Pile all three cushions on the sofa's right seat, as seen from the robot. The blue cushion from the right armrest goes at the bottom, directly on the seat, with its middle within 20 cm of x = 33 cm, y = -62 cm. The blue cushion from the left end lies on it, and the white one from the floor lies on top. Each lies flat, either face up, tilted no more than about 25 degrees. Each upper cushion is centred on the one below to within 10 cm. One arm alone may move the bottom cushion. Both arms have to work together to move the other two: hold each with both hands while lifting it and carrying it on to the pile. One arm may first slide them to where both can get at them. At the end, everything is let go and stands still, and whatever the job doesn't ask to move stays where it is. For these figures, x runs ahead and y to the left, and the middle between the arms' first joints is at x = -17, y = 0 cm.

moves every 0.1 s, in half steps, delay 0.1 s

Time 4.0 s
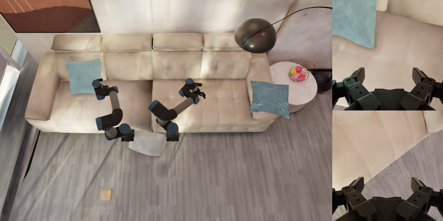C563 R599999568557580481570441460085 L316999600495592539595493529084

R726526489480484459500 L296516584533422488500
R726530485480484459500 L296516582531422486500
R725538481480486461500 L296518582531422486500
R723542475482486461500 L298520581531422486500
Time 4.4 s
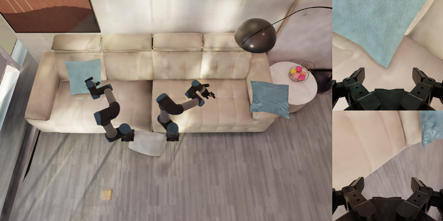C563 R627999567571567479561426470085 L292999611485586548580483557084

R723548471482486463500 L298524581531424488500
R721554468482488465500 L298528581529426488500
R720556466482488465500 L300532581527430488500
R720560466482488465500 L300536579527434488500
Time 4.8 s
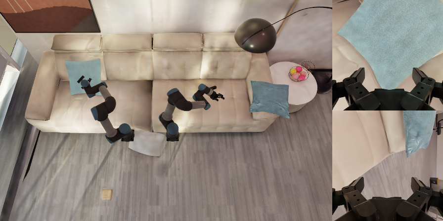C563 R650999565581555479551417477085 L271999620474581552561472574084

R720560466482488465500 L300538579526436491500
R720562466484486465500 L302540579526436491500
R718562466484486467500 L302542579526436491500
R718562466484486467500 L302542579526436491500
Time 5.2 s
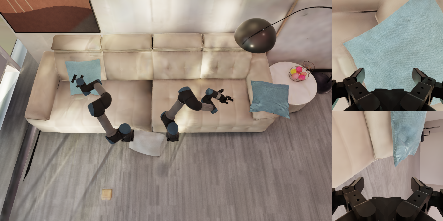C563 R677999561589541481539409486085 L247999630463577552538461584084

R714562466484486467500 L306542577526438491500
R712560466484488467500 L312542575524440491500
R691556469484488471500 L331540566522448491500
R671550472486490473500 L351538556520454491500
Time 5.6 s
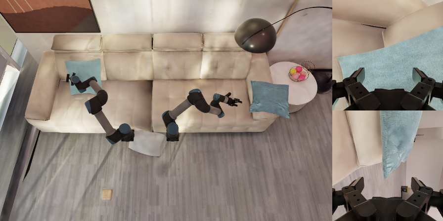C563 R703999558595527484527404494085 L224999640453573550514451586084

R631542477489492481500 L384532543514464493500
R599534482491494484500 L414526531510472495500
R563524486493496490500 L445520519506482496500
R538518492496498494500 L467516510504488498500
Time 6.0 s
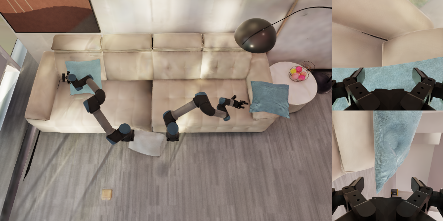C563 R720999555598517486517401499085 L209999646447571547499445583084

R520512495 L482514503502494498500
R510510495 L490512499
R504508496 L494510498
R502508496 L496510498
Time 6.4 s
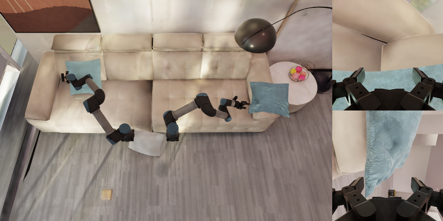C563 R724999555598515487515401500085 L206999647446570546496443582084

R502508498 L498508498
R500506498 L500506498
L500504498
hold
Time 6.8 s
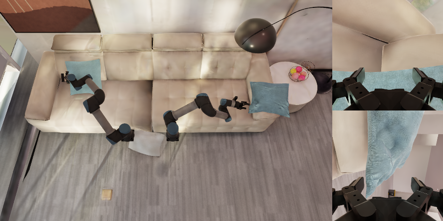C563 R724999555598515487515401501085 L206999647446571546496443582084

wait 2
R498508500 L498508500
R496514500 L496516500
R500526500502500498500 L490538501
R504538500502500496500 L482556501
R522540497 L474574505500502502500
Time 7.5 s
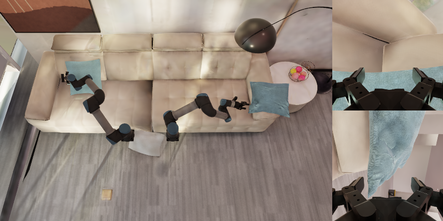C563 R724999554598515487515401500085 L205999647446571545495444583084

R540536494 L468584508
R560528493 L461586516
R574520490 L455584525
R582516489 L452578533
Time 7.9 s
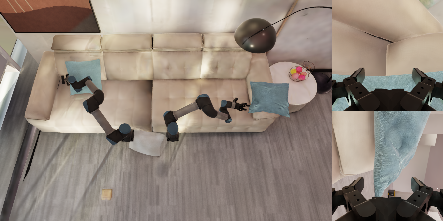C563 R729999554598513487514401500085 L201999648446571545496444583084

R586512489 L448574539
R580510490500500498488 L448568541
R570508490500500498488 L450564543
R552506493500500498460 L464556534498502500500
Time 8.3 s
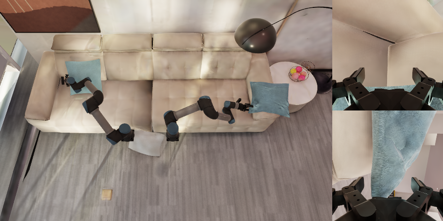C563 R739999552598513487513401500085 L195999652446571546496444583084

R536504494500500498460 L477550527498504498500
R522502497500500500460 L509544510494506492500
R512500499500500500460 L534540496489510489500
R506500500500500500460 L563540482485512483500
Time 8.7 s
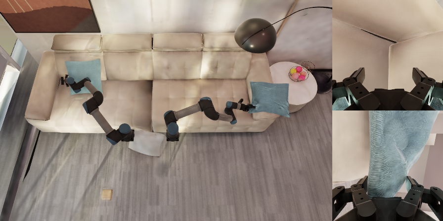C563 R742999552598512487513401500059 L193999655447572545496445583084

R504500500500500500460 L585540475483516479500
R502502500500500500460 L602540470481518477500
R502502500500500500460 L612542468479520475500
R498502504500502502460 L618542467479520475500
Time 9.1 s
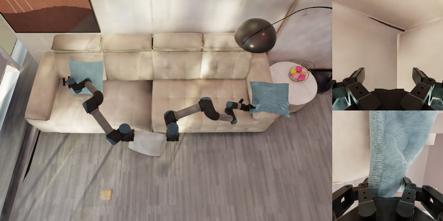C563 R743999552598512487512401500048 L203999651457580542497452588085

R494502508500506502490 L622544467479522475500
R477498527500518504490 L624544467478522473500
R462494544500530506490 L624544465478522473500
R438488570500546508490 L624542465478520473500
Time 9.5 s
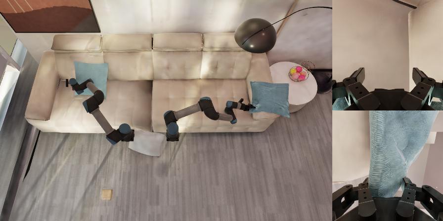C563 R742999553598513483513401499048 L216999646469587537499460592085

R419484589503558512490 L624542465478520473500
R401478600503564514490 L628534469481518477500
R388472606505566516490 L633530471481514479500
R376466603505560518490 L639520474485510483500
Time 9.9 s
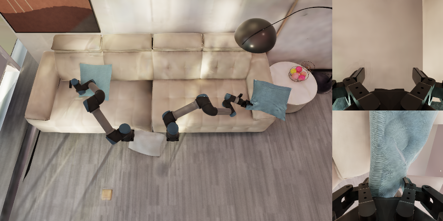C563 R734999561591518463517402495048 L228999642480593532502468595085

R367460598507556518490 L643512476487508485500
R359454586507546516490 L647504478489504487500
R350450577507540516490 L649500480489504489500
R335458565507532514490 L651498482491502488500
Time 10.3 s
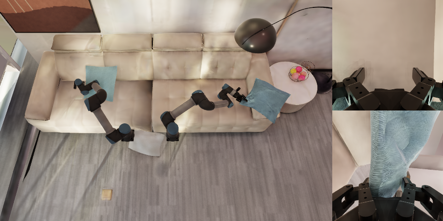C563 R717999574577527442523404486047 L247999638488596526503474597085

R323468558505526514490 L651498482491502490500
R305484553505520514490 L649498482491500490500
R292498548503516514490 L649498482491500490500
R280510542503512514490 L649498482491500490500
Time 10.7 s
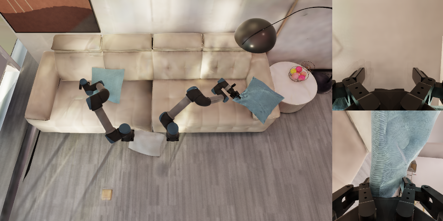C563 R699999580569533435527406481046 L262999635492597522502478597085

R274518539501508514490 L649496482491500490500
R270522535501506514490 L649496480491500490500
R267524533501504516490 L649496480491500490500
R267526531501502516490 L649498480491500490500
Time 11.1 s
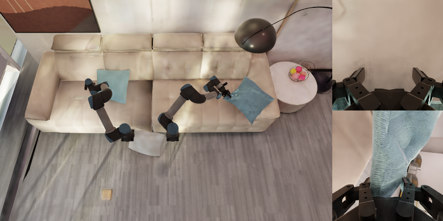C563 R673999584564537433532408479045 L279999632496598518501482598085

R267528531501502516490 L649498480491502490500
R273528529501502516490 L649496482491502490500
R281528526501500514490 L649496480491502490500
R313522521501500512490 L641496482491500490500
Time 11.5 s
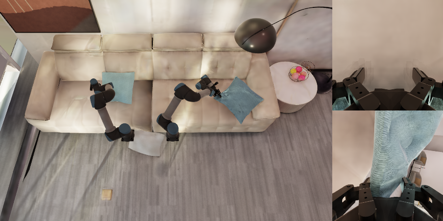C563 R643999589560542432539410478046 L299999629500599513500487599085

R345516517503500510490 L635496482493500490500
R391508512502500508490 L609496486494500492500
R430502508502500504460 L590496489496500494500
R460498506502500502460 L560494493
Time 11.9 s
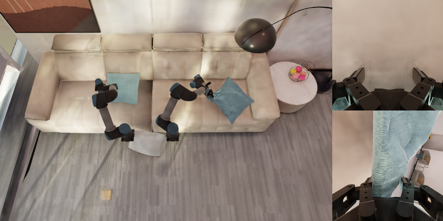C563 R627999590558545432542412478042 L312999627504599510499490599085

R478494503500500500460 L538494498
R488492503500500500461 L524492501
R492492502500498500461 L514492501
R494492504502498500461 L510492501
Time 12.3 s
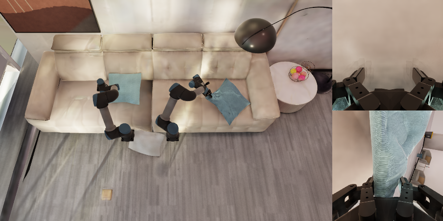C563 R624999590557545432543412478039 L317999626505599509499491600085

R494492504 L508492502
R496494504 L506494502
R498494502 L504494502
L502496502
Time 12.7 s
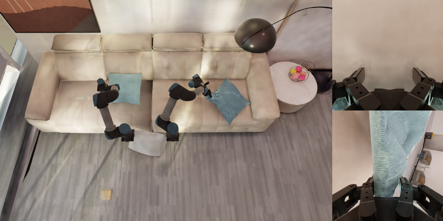C563 R623999591558546433543413478039 L318999626505599509499491600085

hold
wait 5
R488502501 L494496500502502498500
R472504502498502500490 L490492501504506498500
R432506504 L482476501508512494500
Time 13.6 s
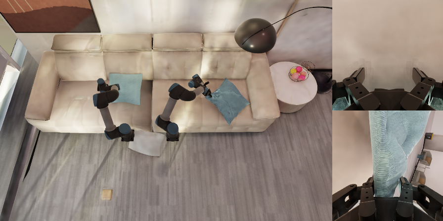C563 R623999591558546433543412477038 L318999626505599510500490600085

R396508508496502498490 L472462502512518491500
R352512510 L462446502515526487500
R323516514 L456434502519532485500
R301520515498500496490 L456430504523538481500
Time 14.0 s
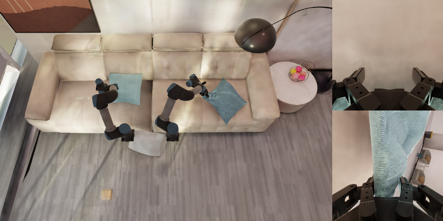C563 R612999592558545432542412478038 L316999626510599513506487599085

R286524514 L458430504525542479500
R280526514498502496490 L466436506529546476500
R276528515 L474440507531550474500
R274530513 L482446507532552472500
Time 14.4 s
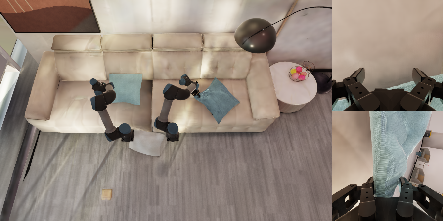C563 R588999594559543432541411479038 L311999627521596519521476595085

R274530513498502496490 L488450509532554472500
R274532515 L492456508532556470500
R274532515 L492460508534556470500
R274534515498502496490 L494462508534558470500
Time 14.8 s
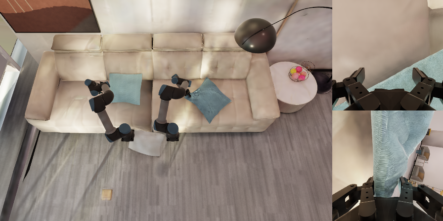C563 R561999596559542431539411479038 L310999628537589525538461584085

R274534515 L494464506534558470500
R290534514498502496514 L494464506534558470500
R306532511 L494464506534558470500
R346524511498500496540 L494464506534556470500
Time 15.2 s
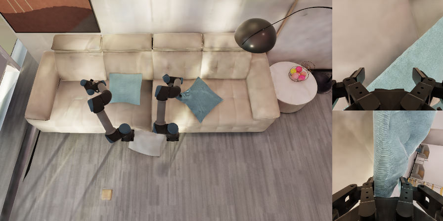C563 R535999598559541431538410478038 L310999629554580526550444566085

R382518509500500498540 L494464506534556470500
R411504519500500498540 L500474506534556470500
R430492532500500500536 L506484504534556468500
R429476552500498502526 L516502501534556468500
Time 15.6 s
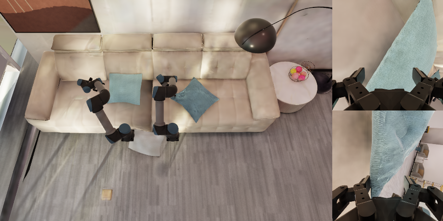C563 R518999600559541431537410478073 L310999630571567520556428541085

R424462570500498504512 L526518501534556468500
R408454579507490518507 L534532498532556470500
R397448584516482531500 L540540498532556470500
R382448579527470555500 L538540498529548474500
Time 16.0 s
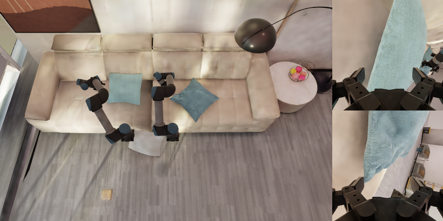C563 R509999609559545433541412477085 L313999629583555510553417517085

R370446573538458572500 L536538498525542477500
R362444570547450588500 L526530501517530483500
R355442566554442597500 L518524501511522487500
R351442564556440603500 L510516501508512494500
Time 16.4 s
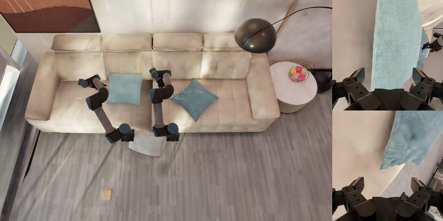C563 R496999616553567448565429474085 L317999629588548502547412502085

R349442563558438607500 L506512502504508496500
R347454561558442609500 L504510500
R347464561556448613500 L502508500
R345492561549462617500 L500508500
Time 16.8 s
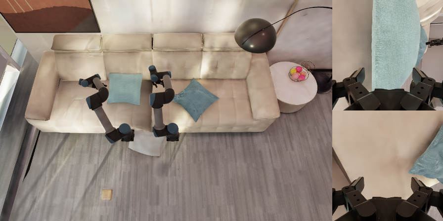C563 R476999625520596480596476483085 L318999629589545499545411498085

R345516559541472624500 L500506500
R345540559531484628500
R347558559525490633500
R349568559520496635500
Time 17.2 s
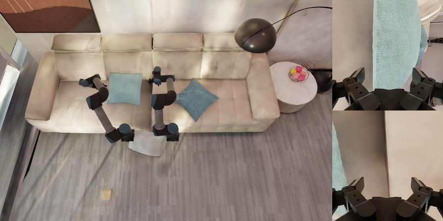C563 R459999631477597495597523493085 L318999629589545499545411498085

R351576556516498637500
R361574552513498629500
R373572549511500624500
R400558538508500600500
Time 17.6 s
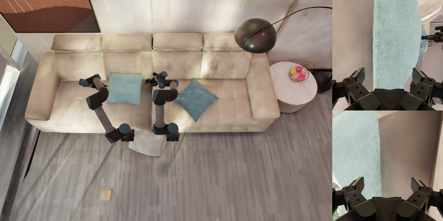C563 R440999638429570500570571498085 L318999629589545499545411498085

R423548528506500578500
R453534519503500552500
R474524509502500530500
R488516507501500516500
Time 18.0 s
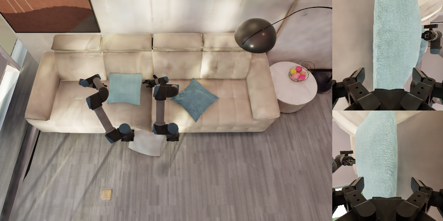C563 R429999642409541502541591501085 L318999629589545499545411498085

R496510504500500508500
R500508504
R500506502
R502506502
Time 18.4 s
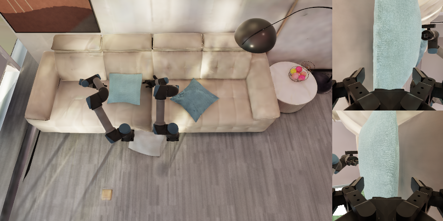C563 R428999642407536502536593501085 L318999629589545499545411498085

R502504502
hold
hold
hold
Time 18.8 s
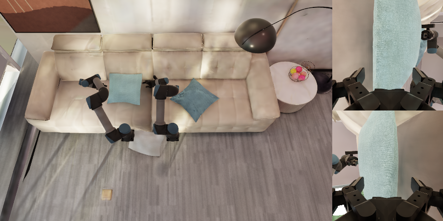C563 R428999643407536502536593501085 L318999629589545499545411498085

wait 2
R494500500 L504504500
R488502501 L510508499
R470508502 L522520501
R454516503500500498500 L536530502502498498500
R438520503 L550536501
R426522504 L562538503
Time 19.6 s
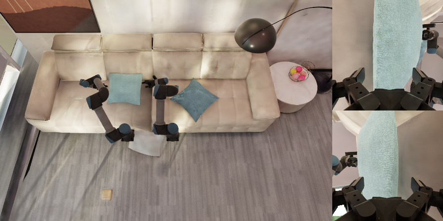C563 R425999643407536502536593501085 L321999629589545500545411498085

R420518502500498498500 L568532502
R418512501 L572524500
R424508498 L568516500
R428504498 L566510500
